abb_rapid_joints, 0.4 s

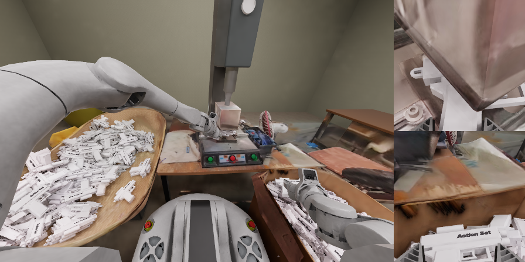R joints -109 -14 21 -154 38 -62 -41, 252 -453 83, 71 -46 -54, -39 -89 24, 65. L joints -35 6 135 -76 -135 1 18, 592 -126 141, 67 -40 -63, -51 -86 0, 42. Base. Camera -127 25 581, 87 -1 -49, -1 -100 1
T_ROB_R: MoveAbsJ [-109.4,-14.5,20.9,-154.3,38.4,-61.9,-41.1], vmax, fine, tool0;
T_ROB_R: g_MoveTo 64.5;
T_ROB_L: MoveAbsJ [-35.3,6.3,134.9,-76.1,-134.6,1.2,18.3], vmax, fine, tool0;
T_ROB_L: g_MoveTo 42.1;
Set_base [0.0,0.0,0.0];

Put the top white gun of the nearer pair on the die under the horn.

T_ROB_R: g_MoveTo 65.5;
T_ROB_L: MoveAbsJ [-34.4,4.9,134.7,-72.8,-134.6,2.4,17.2], vmax, fine, tool0;
T_ROB_L: g_MoveTo 0.0;
Set_base [-0.1,0.0,0.0];
